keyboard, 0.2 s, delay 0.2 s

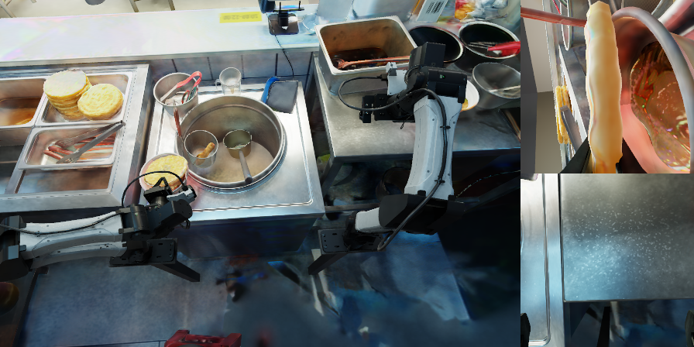R 326 581 480, -4 89 45, 100 4 3, 98. L -314 764 363, -18 32 93, 15 95 -29, 13. Camera 968, -1 89 46, 100 1 0

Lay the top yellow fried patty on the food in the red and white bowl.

L> r1 x5
